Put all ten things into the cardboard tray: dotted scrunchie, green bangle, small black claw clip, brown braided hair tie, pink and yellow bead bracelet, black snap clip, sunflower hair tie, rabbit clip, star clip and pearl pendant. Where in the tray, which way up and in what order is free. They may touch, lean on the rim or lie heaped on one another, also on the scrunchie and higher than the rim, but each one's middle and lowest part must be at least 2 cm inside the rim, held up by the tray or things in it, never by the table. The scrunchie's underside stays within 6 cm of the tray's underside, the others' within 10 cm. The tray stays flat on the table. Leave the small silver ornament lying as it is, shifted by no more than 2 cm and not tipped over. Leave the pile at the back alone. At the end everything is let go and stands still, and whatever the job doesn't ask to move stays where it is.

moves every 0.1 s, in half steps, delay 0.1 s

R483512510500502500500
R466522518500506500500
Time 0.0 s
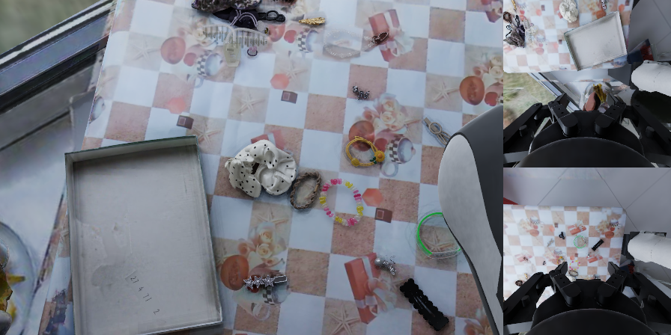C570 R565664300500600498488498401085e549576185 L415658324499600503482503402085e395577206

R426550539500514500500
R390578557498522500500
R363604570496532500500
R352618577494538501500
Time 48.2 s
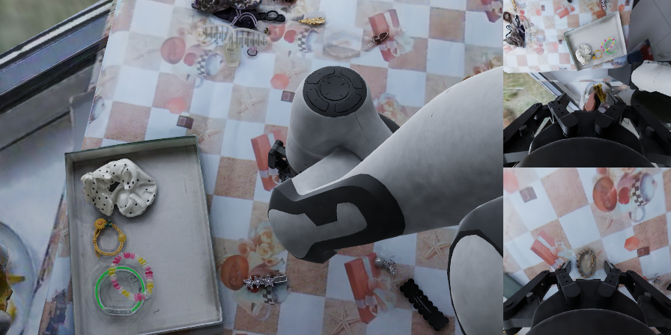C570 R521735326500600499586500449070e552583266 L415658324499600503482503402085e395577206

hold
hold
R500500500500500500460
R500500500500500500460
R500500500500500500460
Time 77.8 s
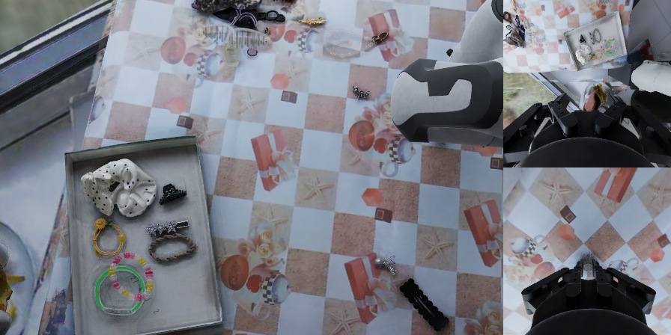C570 R575734352500600500421500439017e565589272 L415658324499600503482502402085e395577206

R500500498500500500482
hold
R498480498
R498460498
R476424487
R457390473500498500490
R411390442502494500490
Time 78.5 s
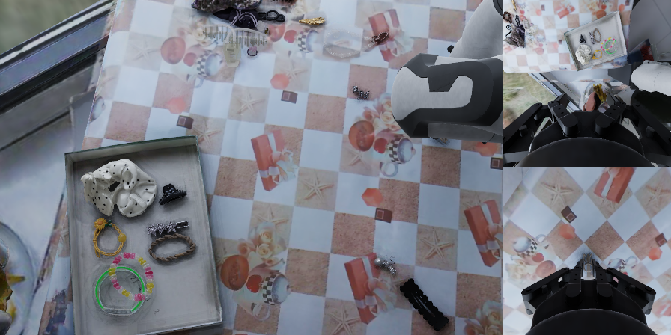C570 R574732352500600499421499439017e564588270 L415658324499600503482502402085e395577206

R375404412502492500490
R352436384502492500490
R344462369502494498490
R348478368502494498490
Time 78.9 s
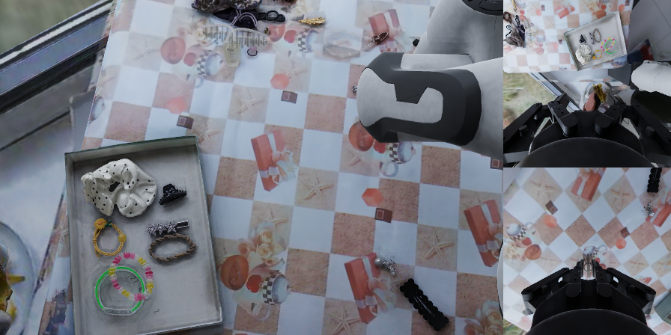C570 R556720345499600499425498434017e558580260 L415658324499600503482502402085e395577206

R353484374504492498490
R357486379504492498490
R360484383506492497490
R362482387506492499490
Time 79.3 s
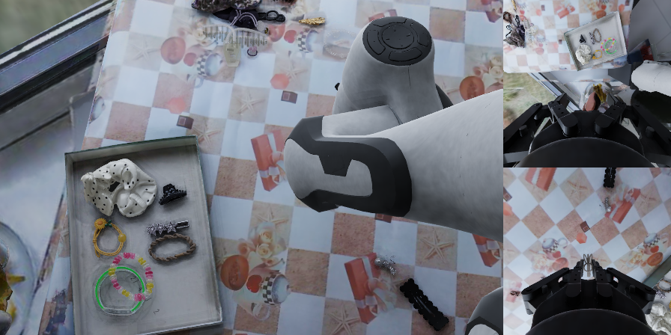C570 R531720329499600497429497429017e550575252 L415658324499600503482502402085e395577206

R365482389506492499490
R367482388506490497490
R367484390508492497490
R367486392508492497490
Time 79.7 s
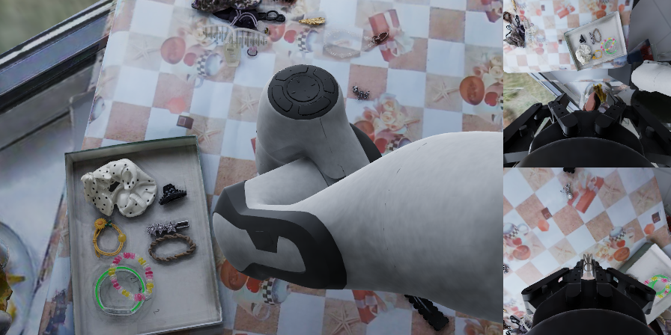C570 R507720314499600497435497424017e544573246 L415658324499600503482502402085e395577206

R369486396508492499490
R374492400508494497490
R379496405508494497490
R397514423508496497490
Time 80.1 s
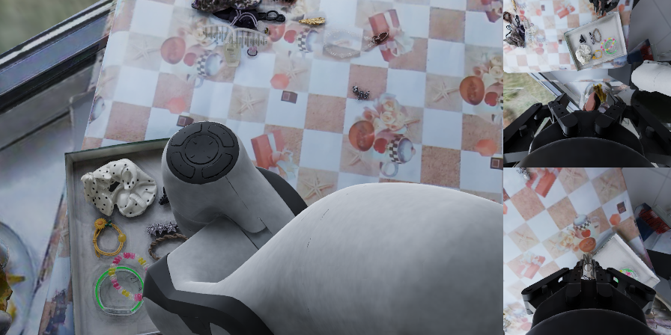C570 R483719298499600497439497421017e539573242 L415658324499600503482502402085e395577206

R411532440506496497490
R440548467
R462560484
R482556498
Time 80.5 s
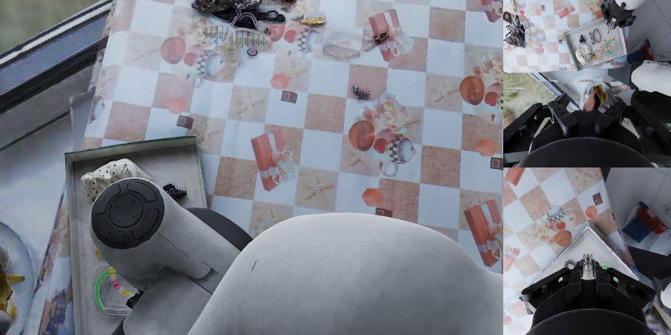C570 R470721287501600499441500419017e534574243 L415658324499600503482502402085e395577206

R495546507
R499528506
R499514506
R496504504506502501490
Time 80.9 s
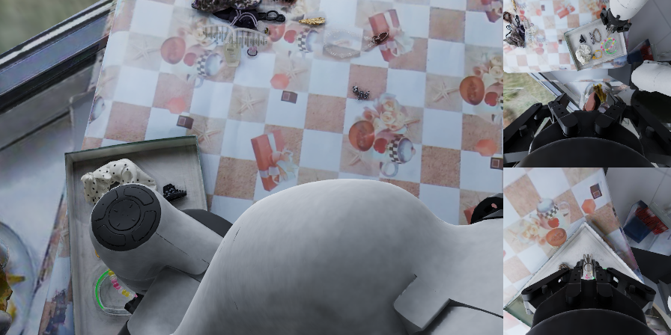C570 R469728287501600497441498419017e531578250 L415658324499600503482502402085e395577206

R498500502506502501490
R498500502506500501490
hold
hold
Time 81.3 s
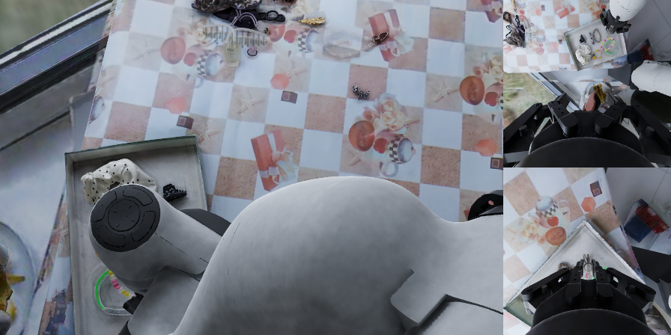C570 R468728288500600498441499419017e531578250 L415658324499600503482502402085e395577206

R504502500
R506502497
R506502495
R506502495
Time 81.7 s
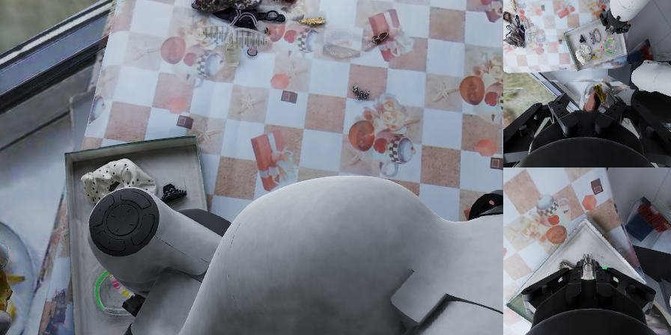C570 R468728288500600500441500419017e531578250 L415658324499600503482502402085e395577206

R504502498
hold
hold
hold
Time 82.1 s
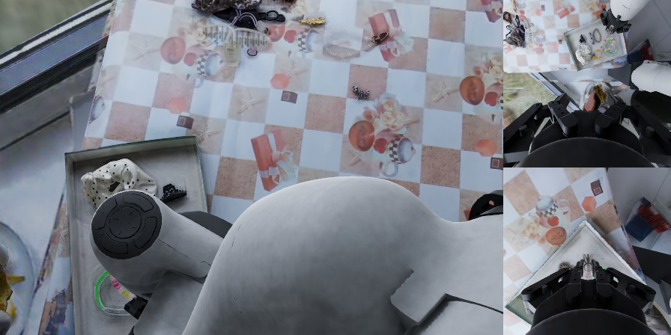C570 R468728287500600500441500419017e531578250 L415658324499600503482502402085e395577206

R500498500500500500514
R500498500500500500514
R506478499500500500514
R512460499500500500506
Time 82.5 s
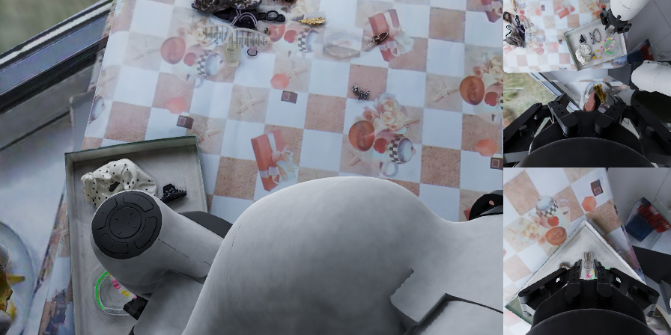C570 R468728287500600500441500419028e532578250 L415658324499600503482502402085e395577206

R556440498498502498500
R602424494498504498500
R654432491497506494505
R690446486499508492505
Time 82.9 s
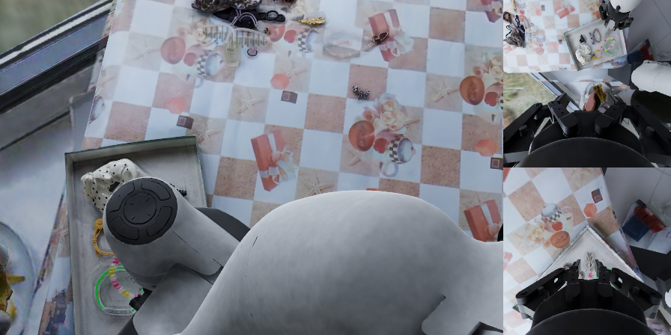C570 R474724288499600497439497421031e535575245 L415658324499600503482502402085e395577206

R705462479497510492508
R705474477495510493500
R701478477489512491509
R695480478485514492505
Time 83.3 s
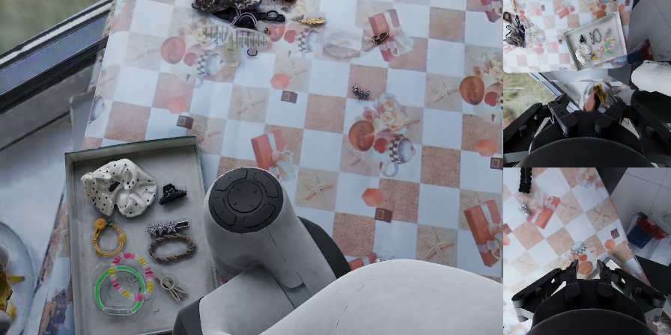C570 R502720287503600494435497424040e542570229 L415658324499600503482502402085e395577206

R687482479479514492509
R683482479475514493505
R681486481477514495509
R681488483479512496500
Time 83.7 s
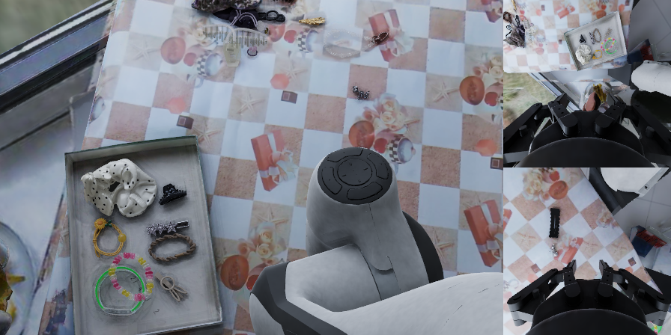C570 R531719284507598483428493431050e547569223 L415658324499600503482502402085e395577206

R669512483490510499507
R655532482498508500500
R605558484506504501500
R559578487510502501500
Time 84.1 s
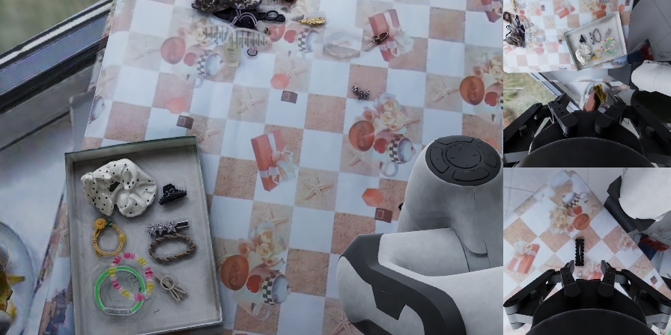C570 R557721283508597479423492437057e551569225 L415658324499600503482502402085e395577206

R519576490506498501500
R501568492
R496550496
R498536504
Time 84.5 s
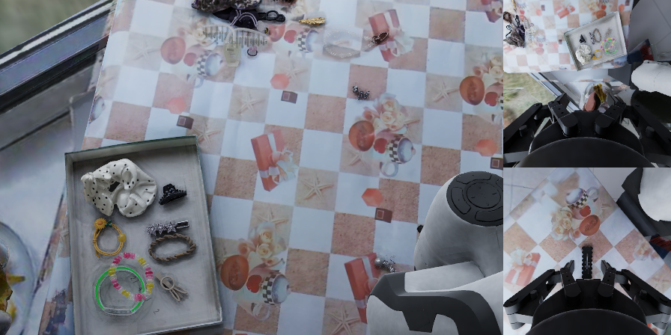C570 R562731281509598483423496436057e555570235 L415658324499600503482502402085e395577206

R503520510
R508510513
R508506513
R510504513
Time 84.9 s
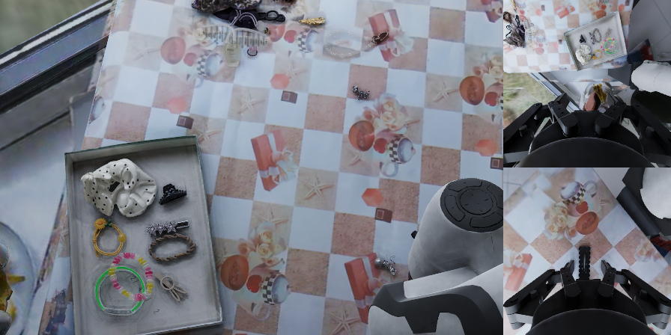C570 R561734280508598483423495436057e557571240 L415658324499600503482502402085e395577206

R509504511
R507504509
R505504506
hold
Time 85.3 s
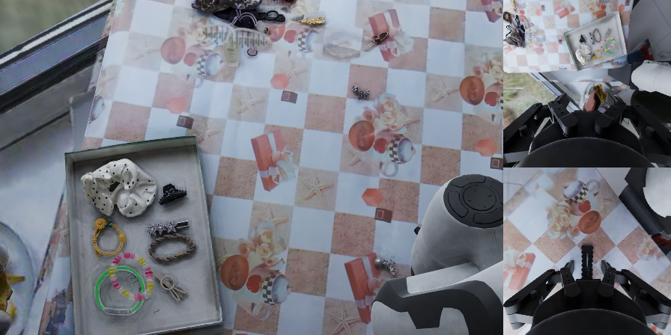C570 R562734282508598483423495437057e557571241 L415658324499600503482502402085e395577206

hold
hold
hold
R500496498
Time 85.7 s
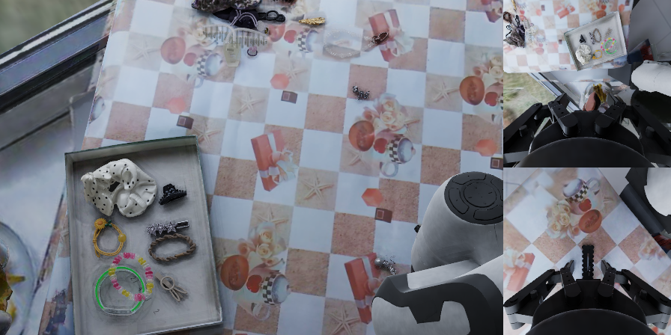C570 R562735282507598482422494437057e558572243 L415658324499600503482502402085e395577206

hold
hold
hold
hold
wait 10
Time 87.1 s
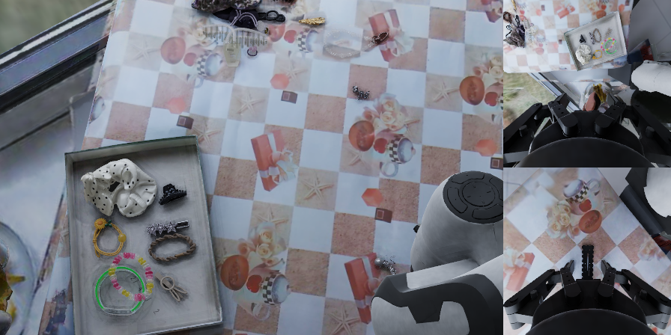C570 R562734282508598482423494436057e558572242 L415658324499600503482502402085e395577206

hold
hold
R500502496
R500502496
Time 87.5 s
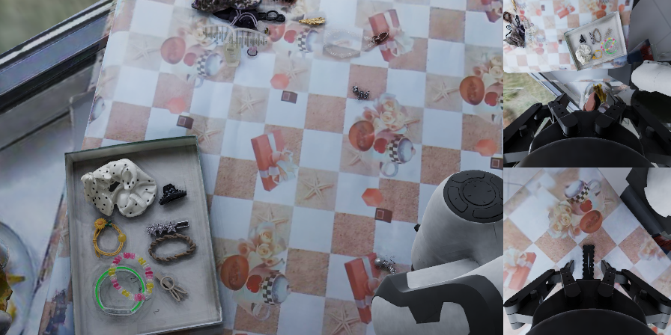C570 R563734282508598482423495436057e558572242 L415658324499600503482502402085e395577206

R500502496500502500460
R500502496500502500460
R500502496500502500460
R500502496500502500461
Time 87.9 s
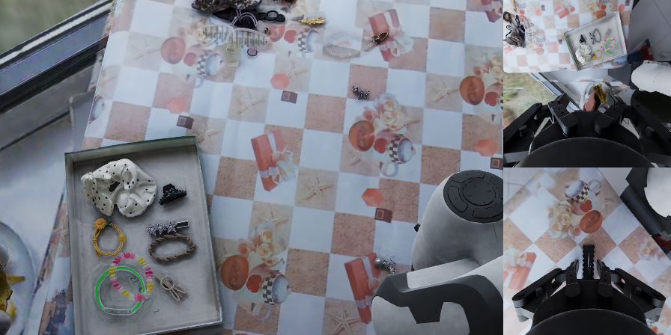C570 R563734282508598482423495436032e558572242 L415658324499600503482502402085e395577206

R500502496500502500475
R500502496500502500475
R500502496500502500475
hold
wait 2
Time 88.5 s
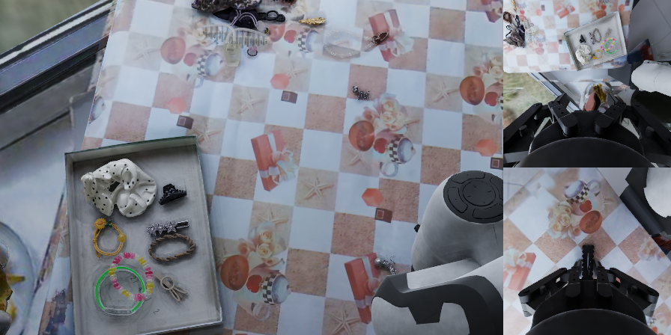C570 R563734282508598482423495437025e558572242 L415658324499600503482502402085e395577206

hold
hold
R498480498
R498458498
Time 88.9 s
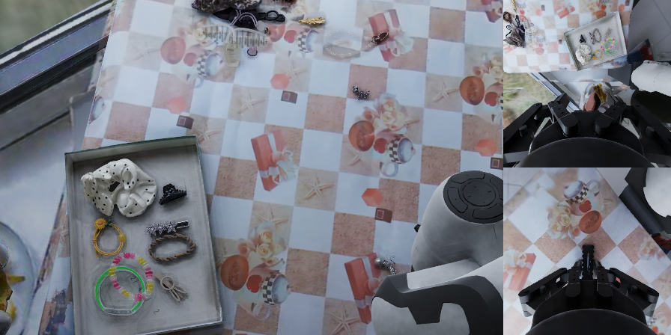C570 R563734282508598482422495437025e557571241 L415658324499600503482502402085e395577206

R469422508492492503490
R442388519488484503490
R388394541500472504490
R348414560515464506490
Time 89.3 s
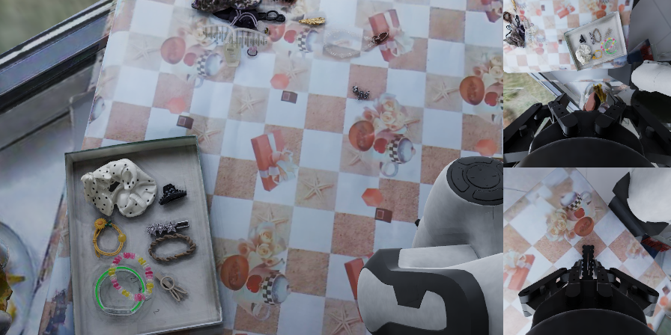C570 R559726281506597476423490437025e553569232 L415658324499600503482502402085e395577206

R320448563521458510490
R309474556517454512490
R307490558512452513490
R304498563510452515490
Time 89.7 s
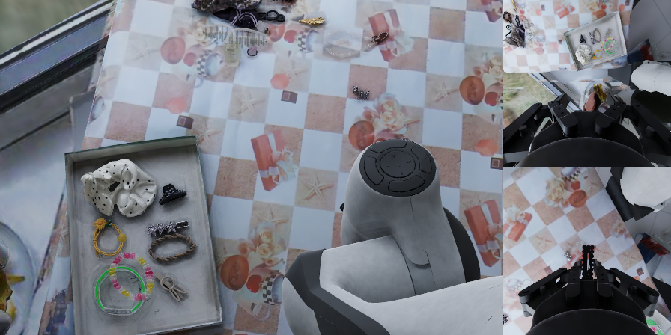C570 R535718288508599488437495422025e547569221 L415658324499600503482502402085e395577206

R298506567506452515490
R290514566504452516490
R286518565502452514490
R286522567501452512490
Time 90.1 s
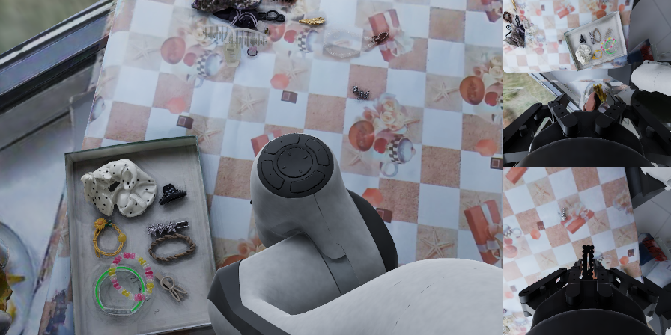C570 R509715295505600497459499409025e544569226 L415658324499600503482502402085e395577206

R288524566501458510490
R288528566501460508490
R309544558499468508490
R331562551497476506490
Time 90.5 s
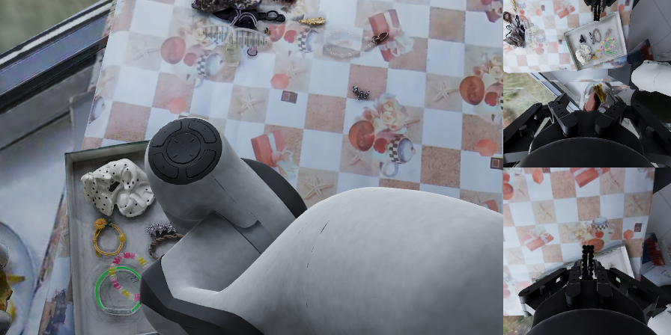C570 R482715303502600502480502402025e539573242 L415658324499600503482502402085e395577206

R380572538494486503490
R417578532494492501490
R451566526
R466552520
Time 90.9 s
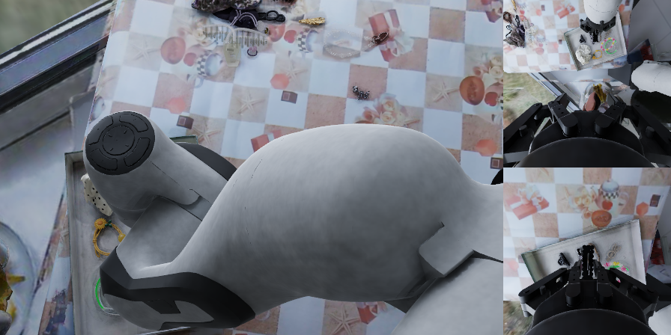C570 R467723307500600500487500401025e533580255 L415658324499600503482502402085e395577206

R472532517
R472520515
R471512513
R471510513
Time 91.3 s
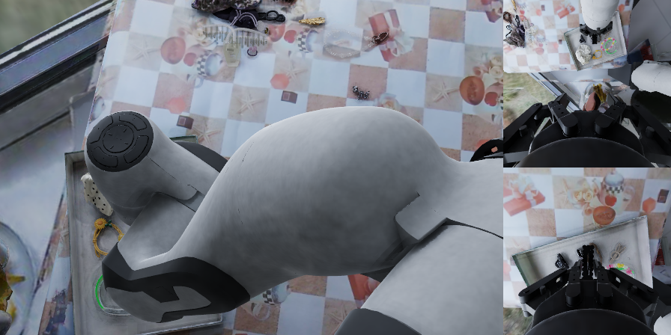C570 R466727308501600499487499401025e532583260 L415658324499600503482502402085e395577206

R473512513
R475512513
R477512511
R483512508
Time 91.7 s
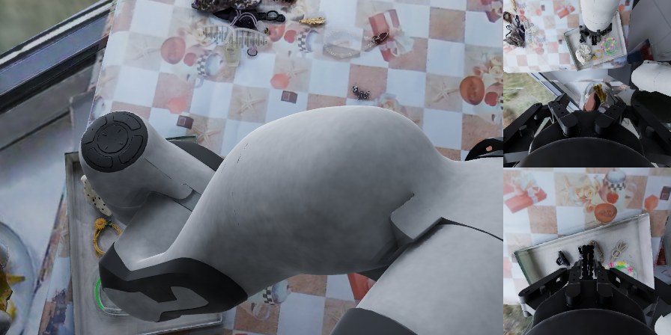C570 R464727308501600500488500401025e531583260 L415658324499600503482502402085e395577206

R491510505
R496506502
hold
R502496500
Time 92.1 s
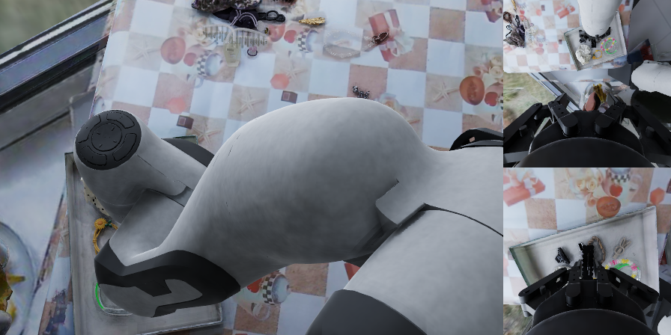C570 R462729309500600499489499401025e530585262 L415658324499600503482503402085e395577206

R502494500
R502494498
R504494498
R504494498
R504494498
R504494498
R504494498
R504494498
R504494498
R504494498
R504496498
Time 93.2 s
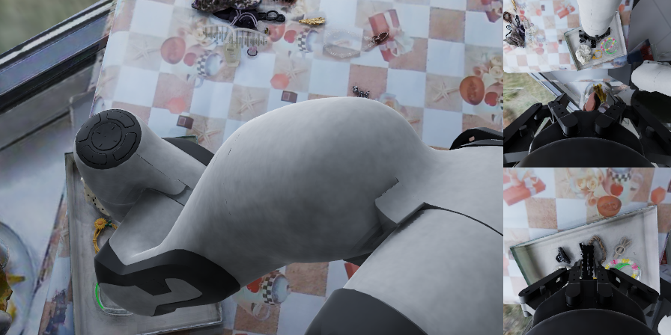C570 R462729310500600500489500401025e530585262 L415658324499600503482503402085e395577206

R504498496
R505500493
R505500493
R504500496500500500514
